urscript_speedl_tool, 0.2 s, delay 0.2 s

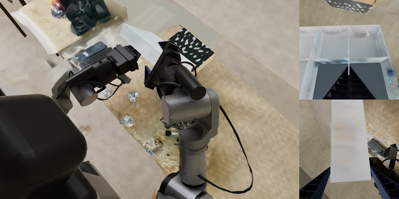R 14 679 406, -22 58 79, -48 64 -60, 86. L -14 751 497, 79 11 61, -62 24 75, 2. Camera 958, 0 94 35, 100 0 0

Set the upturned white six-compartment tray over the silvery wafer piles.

speedl(in_tool([0.000, 0.000, 0.000, 0.00, 0.00, 0.00]), a=5) # right
rq_move(44) # right
speedl(in_tool([0.000, 0.000, 0.000, 0.00, 0.00, 0.00]), a=5) # left
rq_move(255) # left
